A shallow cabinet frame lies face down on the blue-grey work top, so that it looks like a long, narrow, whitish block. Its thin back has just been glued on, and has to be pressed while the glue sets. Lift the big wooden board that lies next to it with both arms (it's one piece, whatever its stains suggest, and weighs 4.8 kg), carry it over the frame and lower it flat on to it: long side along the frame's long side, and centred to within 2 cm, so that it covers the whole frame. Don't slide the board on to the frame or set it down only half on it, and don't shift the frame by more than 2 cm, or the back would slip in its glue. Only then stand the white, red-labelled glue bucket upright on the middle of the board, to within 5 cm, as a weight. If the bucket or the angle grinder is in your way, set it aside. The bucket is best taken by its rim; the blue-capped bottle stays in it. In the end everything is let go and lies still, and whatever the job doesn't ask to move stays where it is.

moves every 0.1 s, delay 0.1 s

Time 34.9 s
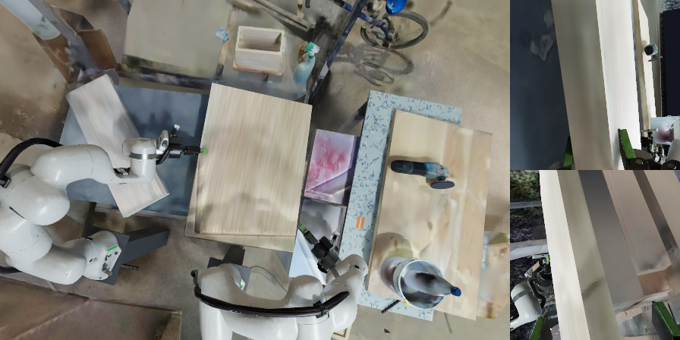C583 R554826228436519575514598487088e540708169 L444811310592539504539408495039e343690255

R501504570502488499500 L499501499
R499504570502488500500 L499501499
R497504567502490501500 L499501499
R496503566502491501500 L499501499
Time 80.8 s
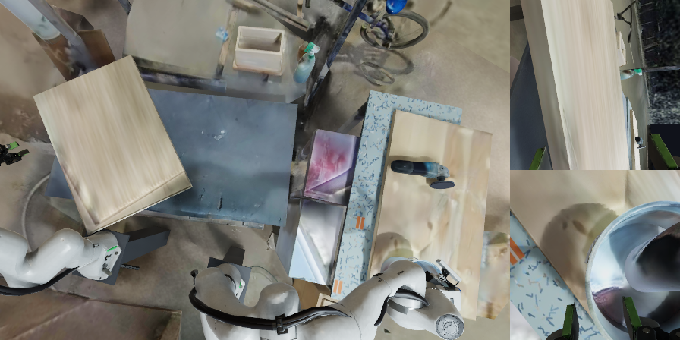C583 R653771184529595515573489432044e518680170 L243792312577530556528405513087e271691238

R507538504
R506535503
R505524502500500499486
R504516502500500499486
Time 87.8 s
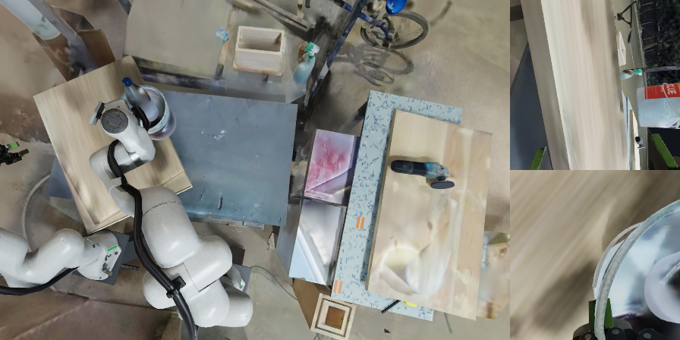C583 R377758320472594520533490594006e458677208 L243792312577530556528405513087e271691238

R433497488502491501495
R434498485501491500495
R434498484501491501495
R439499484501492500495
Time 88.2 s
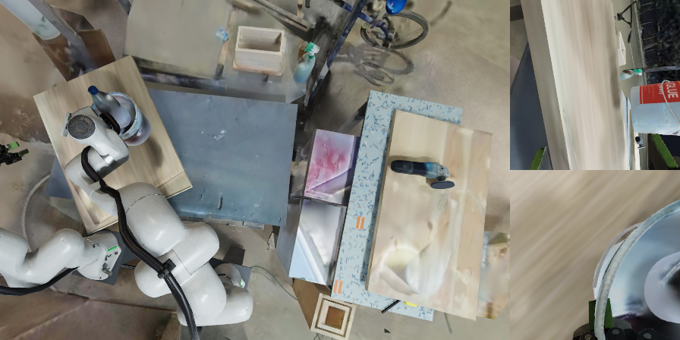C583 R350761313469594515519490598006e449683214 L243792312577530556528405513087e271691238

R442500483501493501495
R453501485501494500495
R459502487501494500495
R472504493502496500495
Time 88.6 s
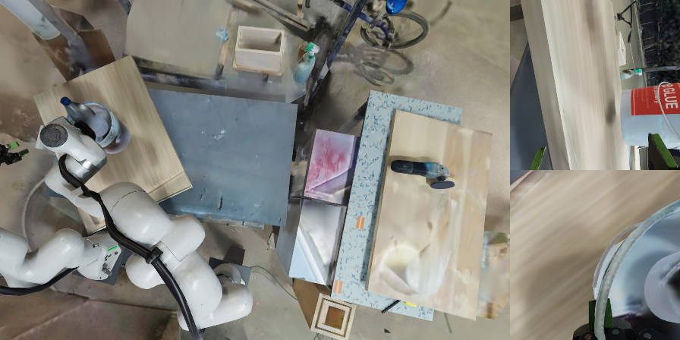C583 R329766304467594511508491599006e440691217 L243792312577530556528405513087e271691238

R479505495
R490506499
R495506502
R496503503
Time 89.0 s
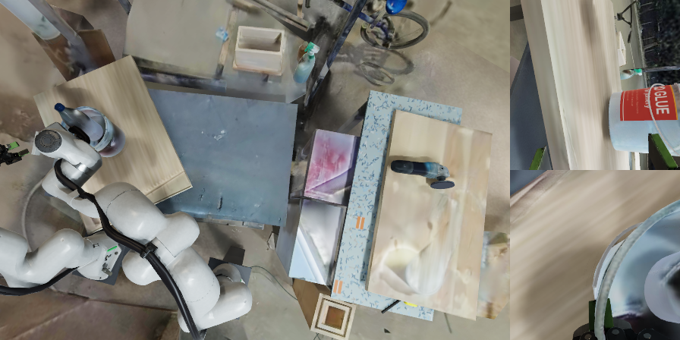C583 R323771302467594511506491599006e436694219 L243792312577530556528405513087e271691238

R496501503
R495497502
R496496501
R496495501
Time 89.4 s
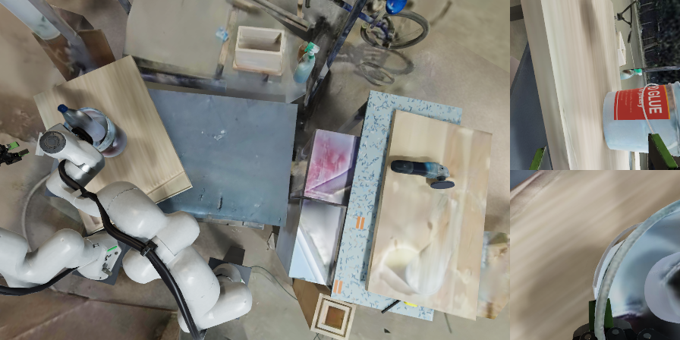C583 R323774302467594511506490599006e436695219 L243792312577530556528405513087e271691238

R496495501
R497495501
R497495501
R497495501
R497495501
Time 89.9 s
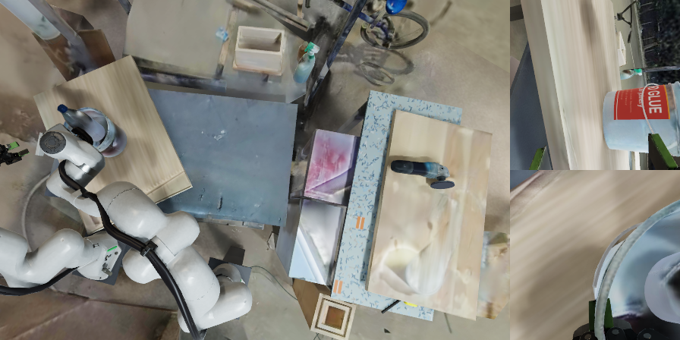C583 R323775302467594511506490599006e436695219 L243792312577530556528405513087e271691238

R498495501
R499496501
hold
hold
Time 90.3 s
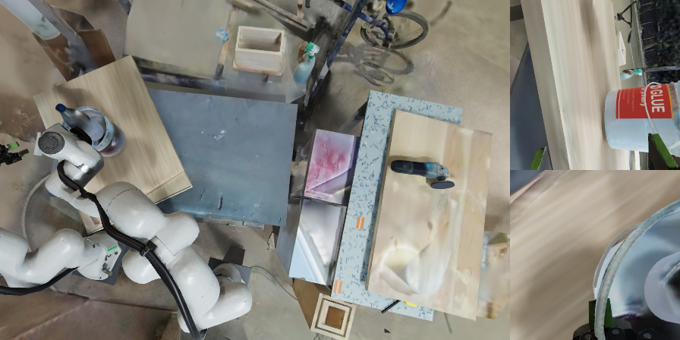C583 R322773302467593512506489599006e435695219 L243792312577530556528405513087e271691238

hold
hold
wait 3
R500502500500499500540
R500505500500499500540
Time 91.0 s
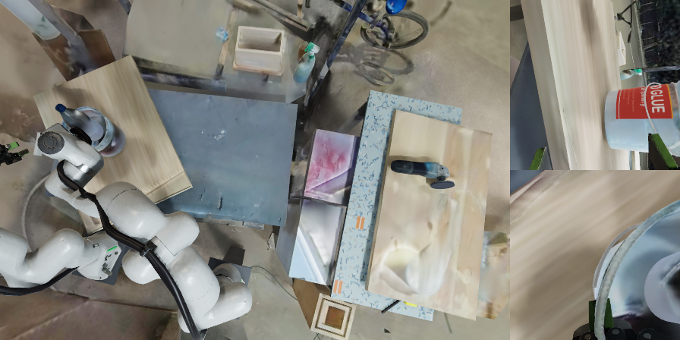C583 R322773302467593512506489599007e435695219 L243792312577530556528405513087e271691238

R501507499499500500538
R503513498498500499529
R504506496498500499520
R505497495498500500512
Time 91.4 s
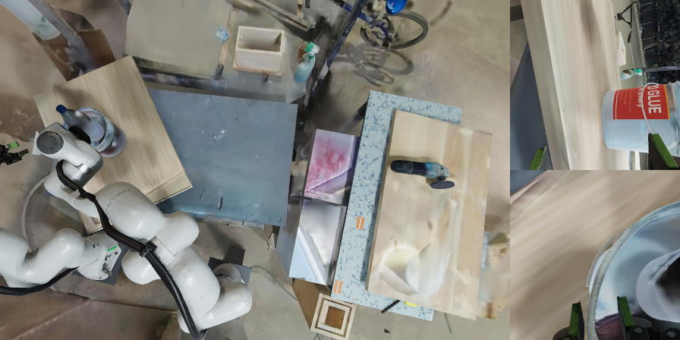C583 R322772303466593514506488599039e436694219 L243792312577530556528405513087e271691238

R509483492
R512475490497500499500
R514464488497500499500
R514459487497500499500
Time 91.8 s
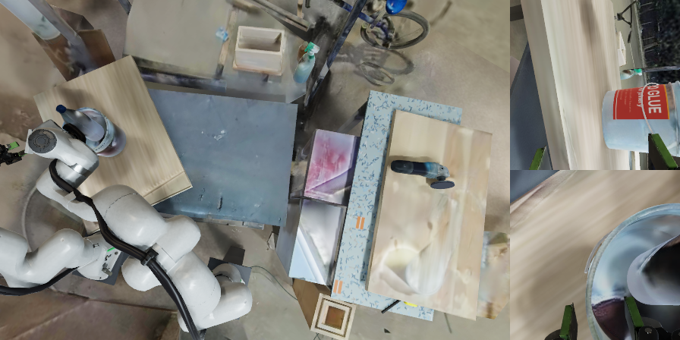C583 R324759302466593514506487599046e438690215 L243792312577530556528405513087e271691238

R514463488
R512471489497499499500
R507485492
R505492494
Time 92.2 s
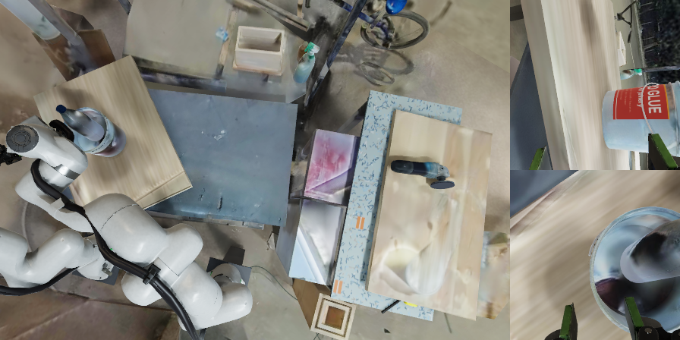C583 R329741299466593514506488599046e441683210 L243792312577530556528405513087e271691238

R503503495
R502508496
R502512497
R502511497
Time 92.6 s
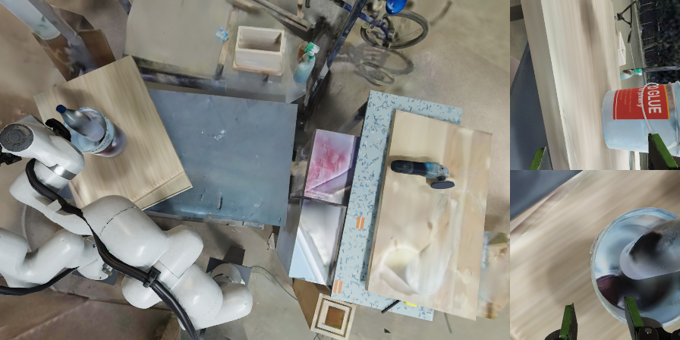C583 R330737298466593513506488599046e442682209 L243792312577530556528405513087e271691238

R501511497
R501511497
R500507499
R500503500
hold
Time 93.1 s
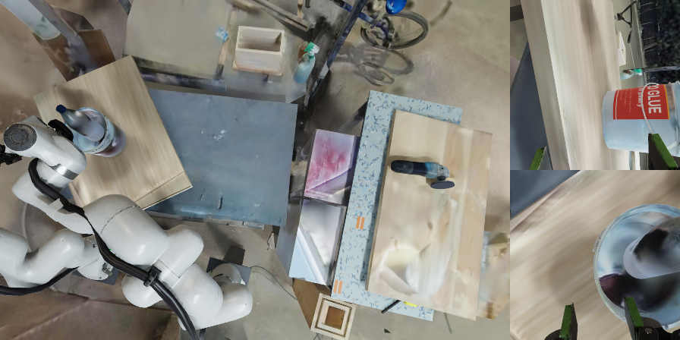C583 R330740297466593512506489599046e442682209 L243792312577530556528405513087e271691238

hold
hold
hold
hold
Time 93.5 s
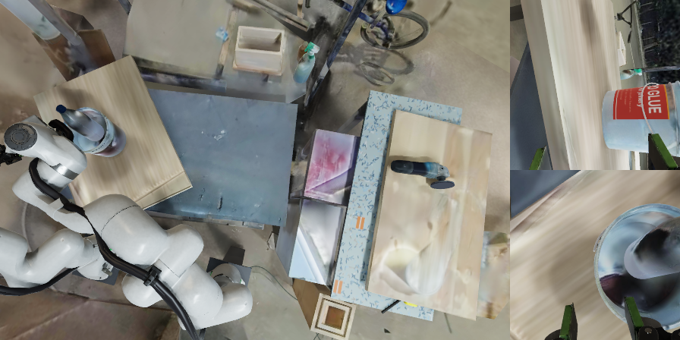C583 R330740297466593512506490599046e442683210 L243792312577530556528405513087e271691238

hold
hold
hold
hold
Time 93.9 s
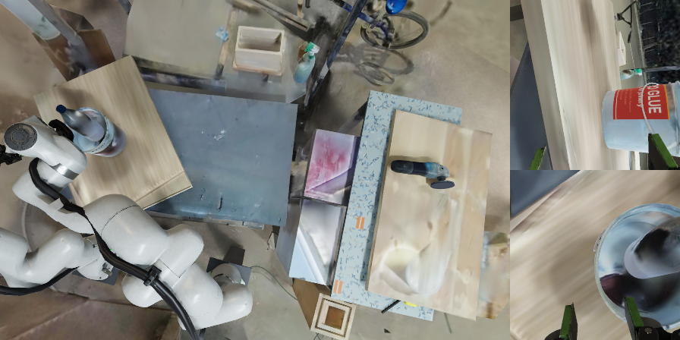C583 R330740297466594512506490599046e442683210 L243792312577530556528405513087e271691238

hold
hold
hold
hold
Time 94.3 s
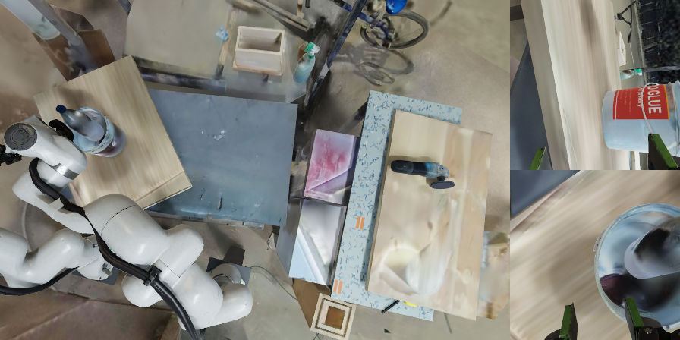C583 R330740297466594511506490599046e442683210 L243792312577530556528405513087e271691238

hold
hold
hold
